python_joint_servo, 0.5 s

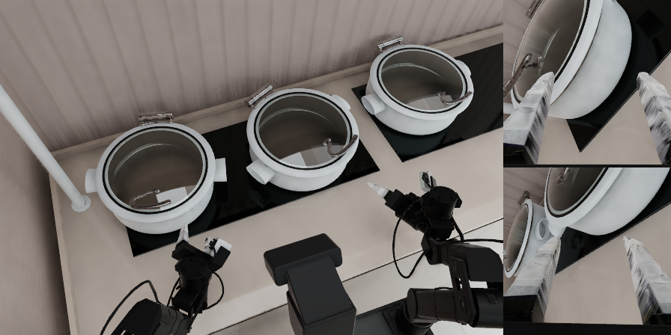R joints -22 68 -13 -41 38 45, 287 -329 181, 90 29 -32, -8 -61 -79, 57. L joints -44 92 -17 -63 28 42, 320 147 162, 92 -24 -29, -38 -60 -71, 70. Camera -111 148 1120, 51 -17 -84, -32 -95 0
right.servo_j([-0.376, 1.182, -0.219, -0.714, 0.659, 0.792])
right.gripper.move(0.057)
left.servo_j([-0.761, 1.609, -0.301, -1.103, 0.493, 0.741])
left.gripper.move(0.070)

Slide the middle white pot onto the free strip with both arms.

right.servo_j([-0.442, 1.516, -0.396, -0.942, 0.870, 1.198])
right.gripper.move(0.045)
left.servo_j([-0.905, 2.235, -0.849, -1.287, 0.644, 1.236])
left.gripper.move(0.062)
